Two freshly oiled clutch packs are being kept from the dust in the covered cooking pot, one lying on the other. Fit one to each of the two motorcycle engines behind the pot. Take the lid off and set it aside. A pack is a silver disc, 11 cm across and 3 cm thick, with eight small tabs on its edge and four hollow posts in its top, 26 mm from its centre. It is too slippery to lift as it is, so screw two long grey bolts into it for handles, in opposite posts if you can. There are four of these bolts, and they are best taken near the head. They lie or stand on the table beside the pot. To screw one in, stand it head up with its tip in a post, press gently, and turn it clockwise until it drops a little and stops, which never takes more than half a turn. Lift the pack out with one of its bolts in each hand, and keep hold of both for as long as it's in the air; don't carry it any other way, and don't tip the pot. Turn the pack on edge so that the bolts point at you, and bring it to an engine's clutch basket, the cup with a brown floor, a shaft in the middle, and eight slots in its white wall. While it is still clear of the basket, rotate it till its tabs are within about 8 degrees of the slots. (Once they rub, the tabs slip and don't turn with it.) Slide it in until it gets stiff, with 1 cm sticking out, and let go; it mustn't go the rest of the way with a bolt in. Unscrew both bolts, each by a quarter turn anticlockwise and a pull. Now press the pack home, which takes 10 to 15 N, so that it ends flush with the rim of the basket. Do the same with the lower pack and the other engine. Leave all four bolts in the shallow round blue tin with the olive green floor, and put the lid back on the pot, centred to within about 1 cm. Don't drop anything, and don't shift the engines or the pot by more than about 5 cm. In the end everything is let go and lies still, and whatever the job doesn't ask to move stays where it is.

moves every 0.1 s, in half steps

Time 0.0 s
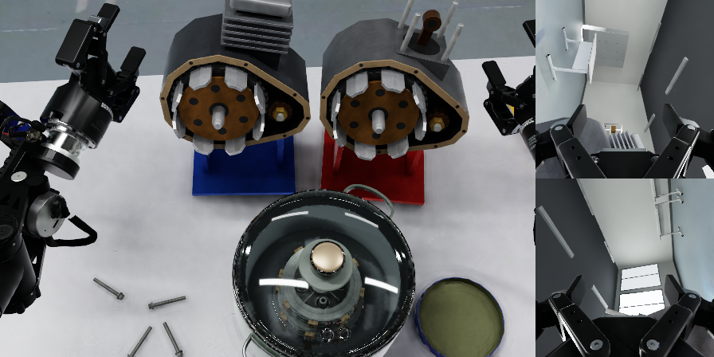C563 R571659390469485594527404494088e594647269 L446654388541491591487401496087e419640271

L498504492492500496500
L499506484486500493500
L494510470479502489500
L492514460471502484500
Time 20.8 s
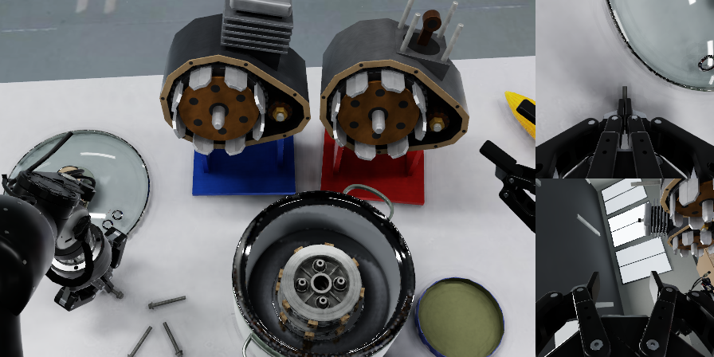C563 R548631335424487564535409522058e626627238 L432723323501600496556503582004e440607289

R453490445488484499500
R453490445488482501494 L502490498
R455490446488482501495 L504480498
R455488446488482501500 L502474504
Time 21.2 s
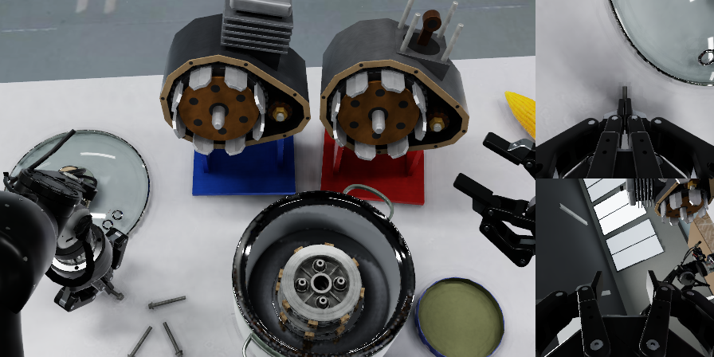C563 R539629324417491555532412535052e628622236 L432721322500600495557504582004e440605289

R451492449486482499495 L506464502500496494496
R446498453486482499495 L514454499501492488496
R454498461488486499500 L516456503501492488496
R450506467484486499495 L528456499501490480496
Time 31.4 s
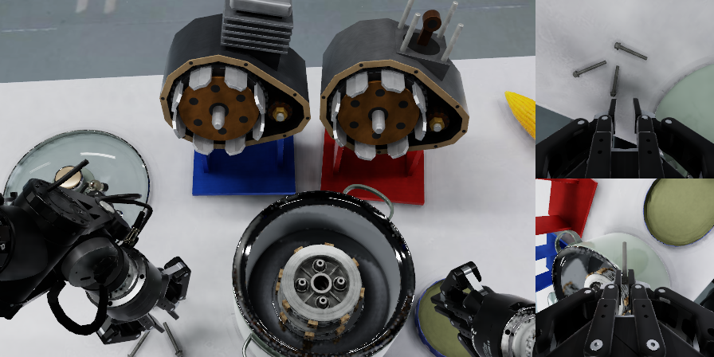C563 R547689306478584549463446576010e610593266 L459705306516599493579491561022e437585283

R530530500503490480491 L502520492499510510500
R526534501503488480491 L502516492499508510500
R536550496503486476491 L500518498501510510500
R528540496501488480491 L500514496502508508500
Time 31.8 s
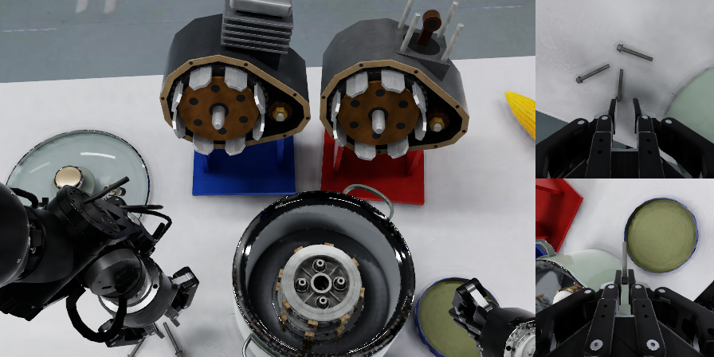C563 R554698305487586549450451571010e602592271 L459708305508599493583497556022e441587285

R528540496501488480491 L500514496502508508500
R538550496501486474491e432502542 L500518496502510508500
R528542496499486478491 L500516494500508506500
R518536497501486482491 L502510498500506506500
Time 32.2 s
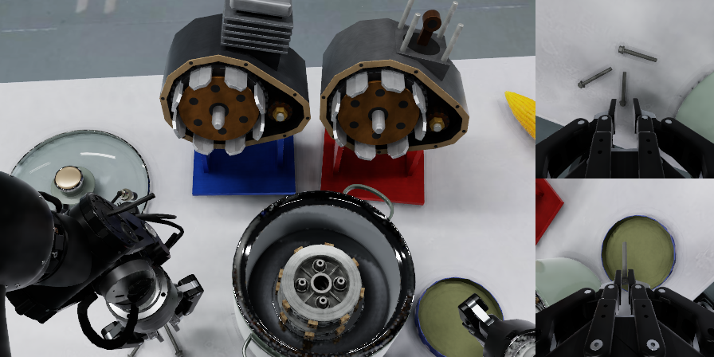C563 R561707304496587549437460567010e592593278 L458711304503600494586501551022e444589286

R526540495501488482491 L500508500502504506500
R524542493499488482491 L502508498502504504500
R514526497501492488491e447516521 L502506496
R506524498500494494491e455516518 L502506496500504502500
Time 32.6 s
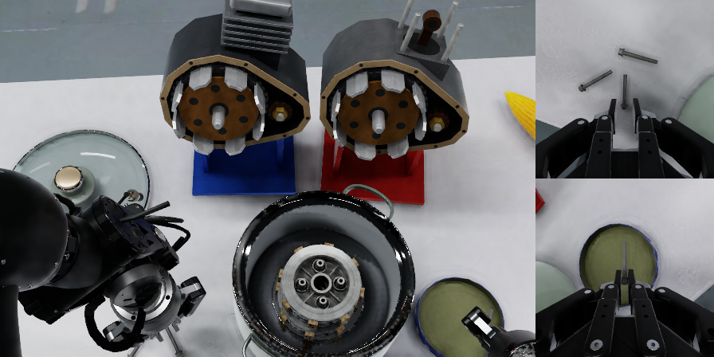C563 R566713303502587549430466563010e583596282 L458712304500600495587503549022e446589286

R500524500500494496491 L502506498
R502524498500496496491 L502506496500502502500
R504520498 L500506498
R506518498500498496491e470514508 L502506496500502502500e492508502
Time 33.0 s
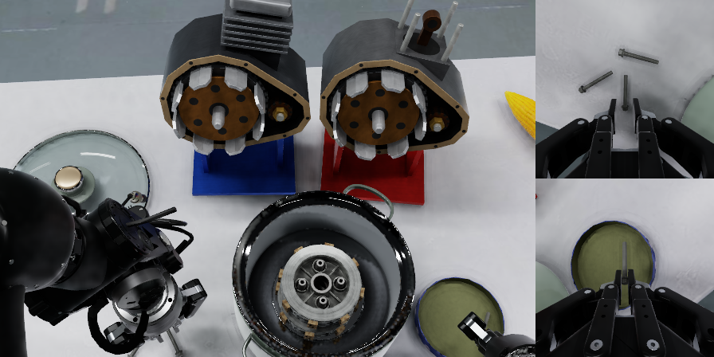C563 R567717302503587549428468562010e579600284 L458713304498600496588504548022e447590287

R504512500e464508508 L502504498
R494510502
R496512504
R500516502
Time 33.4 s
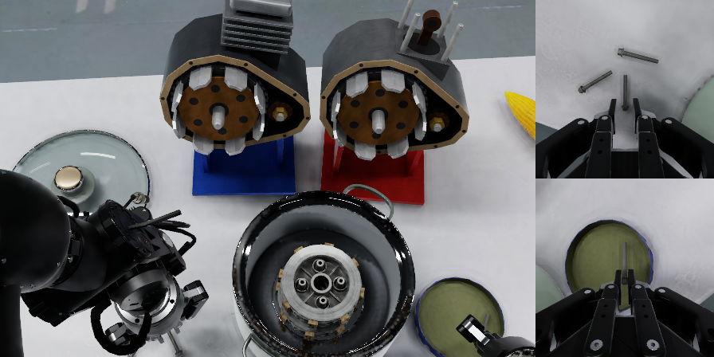C563 R567719302503587549427468561010e575602285 L459713304498600496588504547022e446590287

R500510500
hold
hold
hold
R498500502500500500514 L500514502500502500500
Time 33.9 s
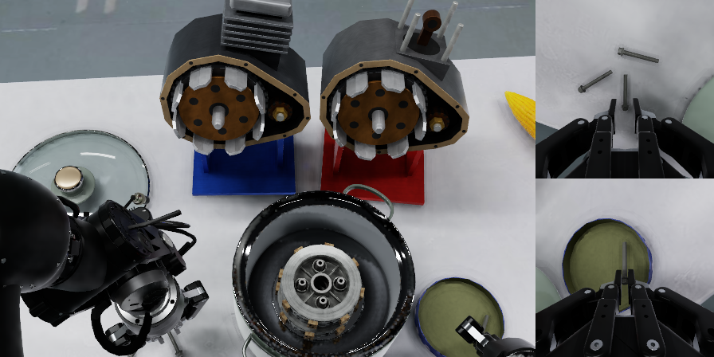C563 R567721302503587549427468561011e575603285 L459713304498600496588504547022e446591287

R498500502500500500507 L498528502
L500538498
L498542498500502500500
R500480500 L500534498
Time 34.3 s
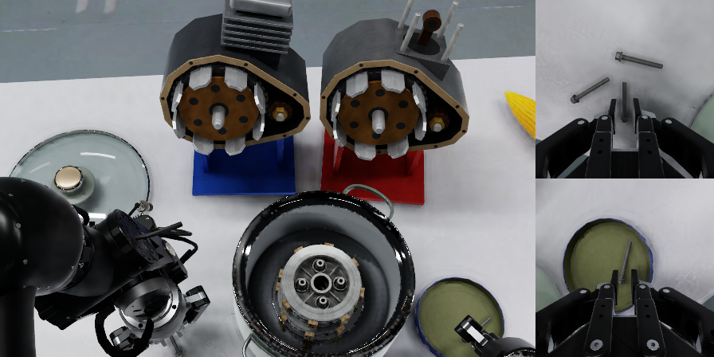C563 R567720302503587549427469561017e575602285 L459720304498600496588504546022e446597288

R500462500 L498524498
R482448499495500512500e495432484 L500514500e486518501
R464442500491502524500e499420476 L500508498e484512501
R476458507497502514500
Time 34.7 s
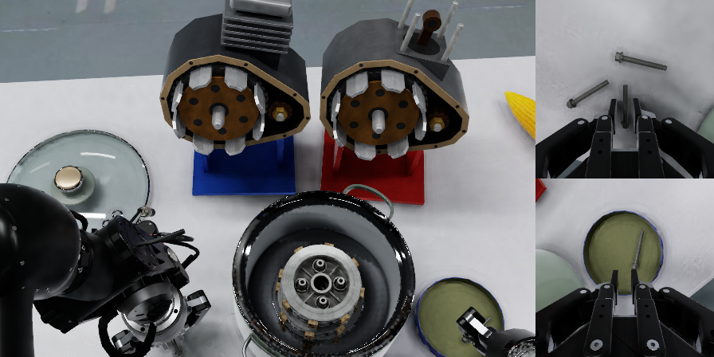C563 R563711302495589545431465563017e575590282 L459723304498600496589504546022e445600289

R472462508497502516500 L500502500500500500478
R452458497489502527500 L500500500500502500478
R466462504493502522500 L500500500500502500489
R468462506495502522500
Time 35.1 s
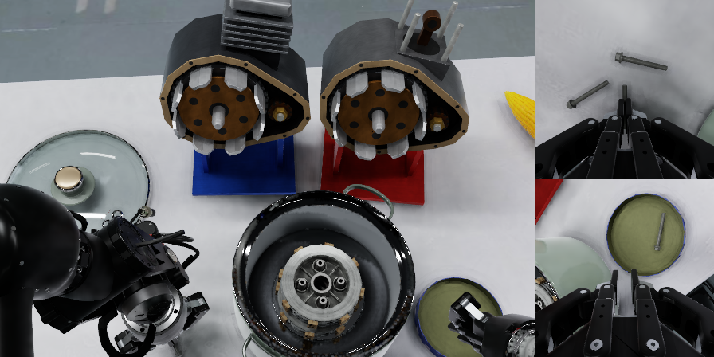C563 R554704301482590540437458566017e578582278 L459723304498600496589504546005e445601289

R452456499491502528500
R466464504495504520500 Le488504499
R464464506493502522500 Le488504499
R450460499486502529500
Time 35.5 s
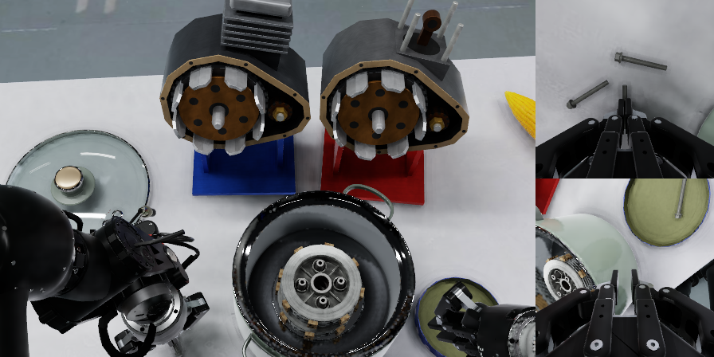C563 R545697300466588533446453570017e583577273 L459723304498600496589504545004e443601289

R465466510495502520500
R465468510493504520500e531494484 L500486500
R448462505486502529500e535498484 L500472500
R467472510493502522500 L500476502
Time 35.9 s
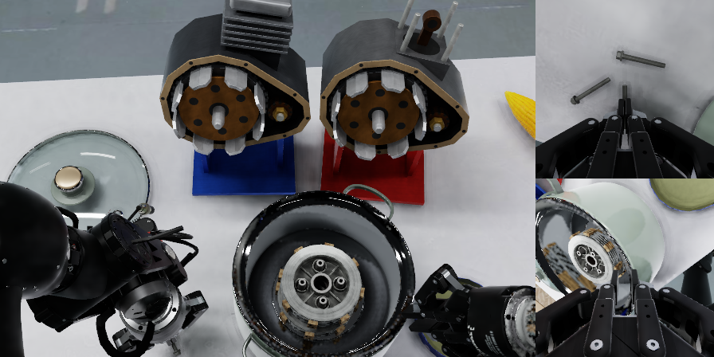C563 R536690301453584527454450574017e588575270 L458721304498600496589504545004e443599288

R469474510491504520500 L504468504498494494496
R450466507483502527500 L508452504497488488496
R443462513482502531504 L509448511497480480496
R445466513484502529500 L511452511493476476496
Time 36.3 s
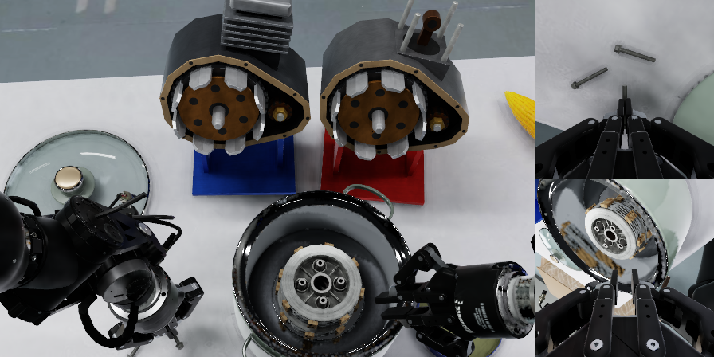C563 R524682303436575519466451580019e590577270 L460712304509599492584496555004e437592285

R445470511485502527500 L511454513493474474496
R443474511483502527500 L511454517495474474496
R441478509483502525500 L511456515495474474496
R442482507483502521500 L511456515495474474496
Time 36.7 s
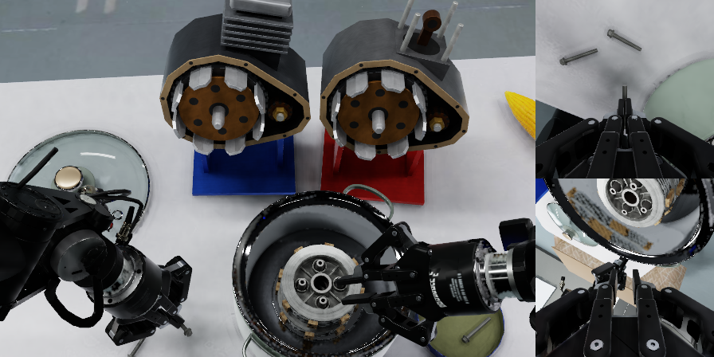C563 R511675305423563512477455586020e590582274 L462703306530595491570484570004e427589281

R442484507485500521500 L509454515495474474496
R444486507485500521500e495536522 L509454515495474476496
R448490505485502517500 L509456515495474476496
R448492507485502517500 L511456513495474474496
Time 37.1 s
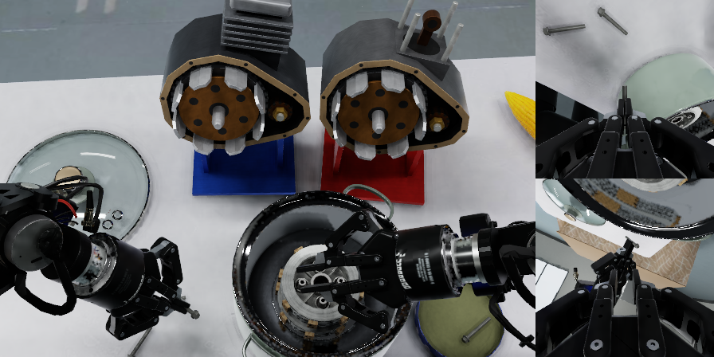C563 R499671307415552507484461591020e588588278 L465695308549587495551476582004e419588275

R450492505487500515500 L509456511493474474496
R452494503487500515500 L510456509493476474496
R454492504487500513500 L510456509493476474496
R458494504487500513500 L512456507493476474496
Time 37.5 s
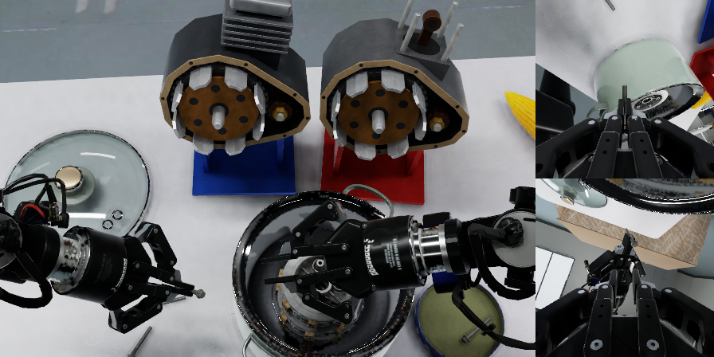C563 R489668309409542503488468594020e584594281 L467686310566575502530472591004e412587270

R462494504489500511500 L512458507493476476496
R468496502491500510500 L510462505493478478496
R478498501496500506500 L506474500497486484496
R486500499496500504500 L504480500497488488496
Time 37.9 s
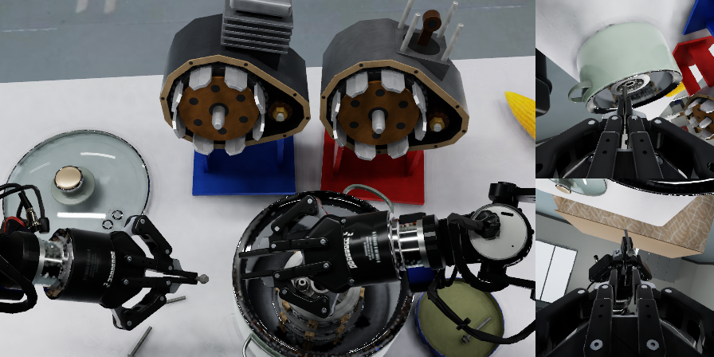C563 R483667309407537501490472596020e582598283 L469680311575566509512473595004e408588266

R490498499e504514502 L506478502497488486496
R492498500498500504500e504514502 L506480502497490488496
R496500502 L504484500497492490496
R496502502 L504486498498494492496
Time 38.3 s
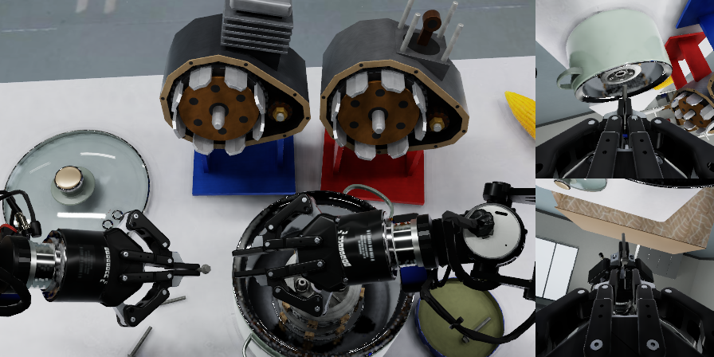C563 R482666310406535501491473596020e582600283 L470676311579559514503474597004e406588264

R490500501496500504500 L504488498498494492496
R486496501496500506500 L504486500498492492496e500494496
R486498501496500504500 L504484500498492492496e500494496
R492500500 L504490498
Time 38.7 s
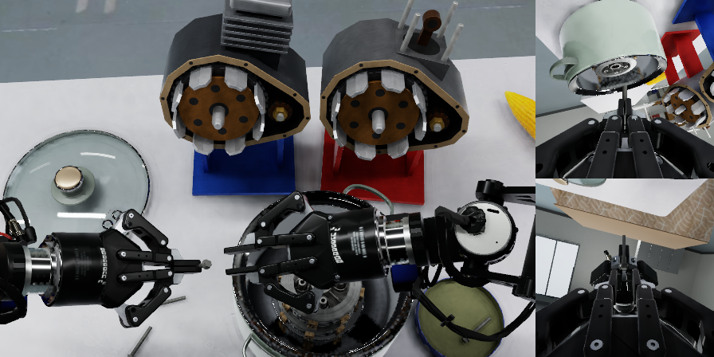C563 R479665310405532500492475597020e581601284 L470674312581555517496475597004e406587263

L502496498
hold
hold
R490504501
R480508503
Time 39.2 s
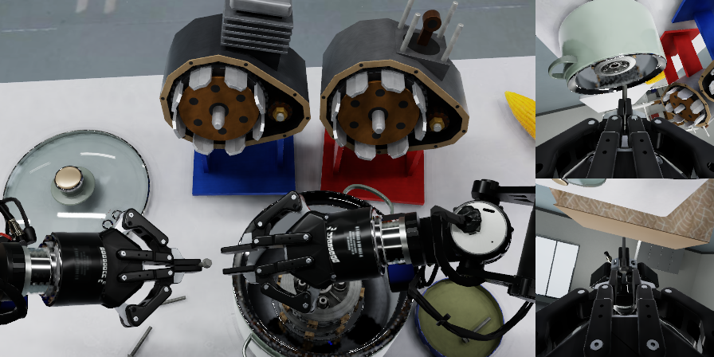C563 R478666310405533500492476597020e580602284 L470673312582555518496475597004e406587263

R484506501
R486506499
R486504501
R484504499
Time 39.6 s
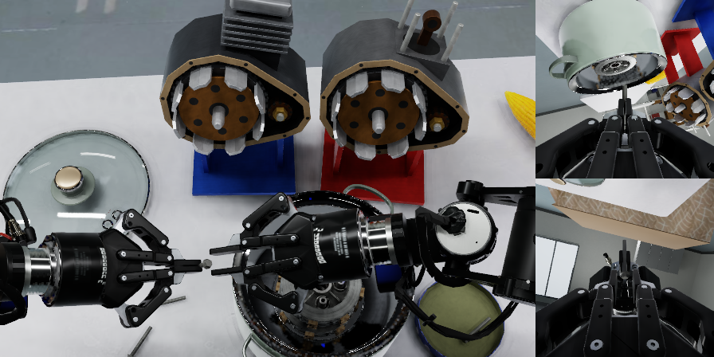C563 R475667310405533500492476597020e577603285 L470673312582555517496475597004e405587263

R486506501
R490504501
R490504499
R488504499
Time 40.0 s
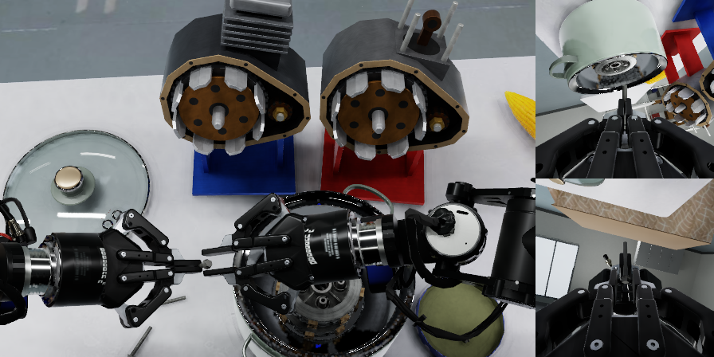C563 R473668310405533500492476597020e576604285 L471673311582555517496475597004e405587263

R492502500502500500480
R498500502502502500480e506508500
R500500502500502500491e508508500
R500498502500500502491
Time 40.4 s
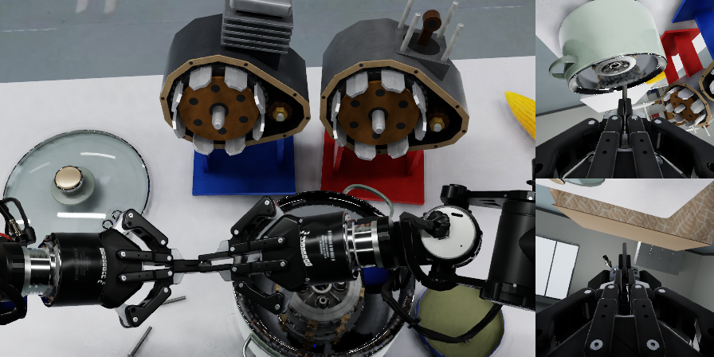C563 R472668310406533501492475596010e576605286 L470673312582555517496475597004e405587262

R500498500500500502491
hold
hold
hold
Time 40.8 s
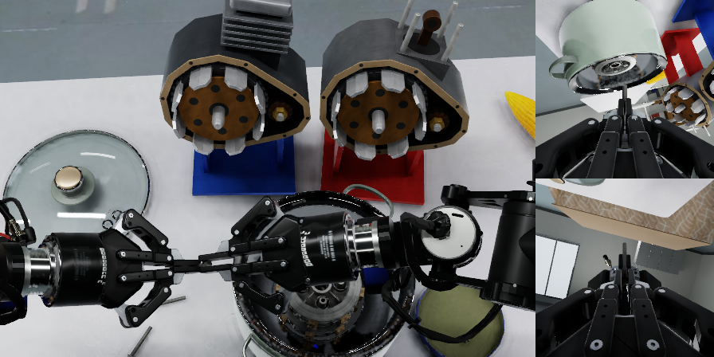C563 R472668310405532501492475597010e576606286 L470673312582555517496475597004e405587262

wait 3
L500500500500500500518
L500500500500500500518
L500500500500500500513
hold
